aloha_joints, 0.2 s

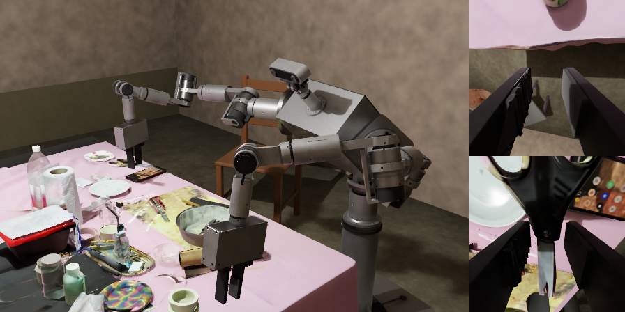R joints 102 -3 -30 -72 81 112 64, 643 -636 98, -3 6 -100, -87 -50 0, 35. L joints 104 -39 -139 -69 -102 74 40, 825 428 181, 17 4 -98, -96 -22 -17, 30. Base. Camera 1320 1306 866, -47 -81 -34, -86 50 0
[1.821, -0.674, -2.432, -1.204, -1.777, 1.285, 0.695, 0.42, 1.783, -0.045, -0.531, -1.252, 1.412, 1.955, 1.112, 0.48, 0.000, 0.000, 0.000]

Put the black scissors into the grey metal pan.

[1.822, -0.674, -2.432, -1.204, -1.777, 1.285, 0.695, 0.40, 1.757, 0.007, -0.565, -1.378, 1.539, 1.942, 1.105, 0.32, 0.000, 0.000, 0.000]
